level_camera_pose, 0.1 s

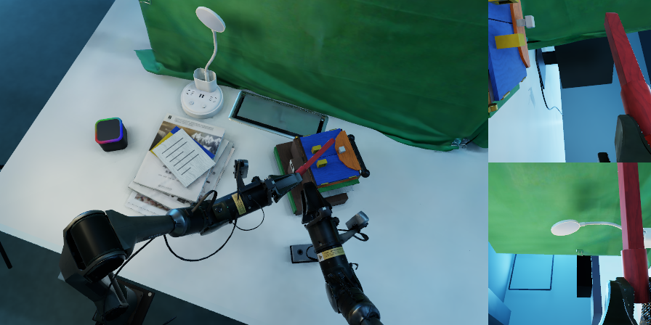R 143 790 293, -27 -2 96, -2 100 2, 40. L 114 790 322, 91 0 41, 5 -99 -11, 16. Camera 1020, 0 91 42, 100 0 0
R536697323473498596498600502040 L529698330591500541505401489016

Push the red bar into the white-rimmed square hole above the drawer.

R545698327482503598500600497046 L525696333592502540515406470000
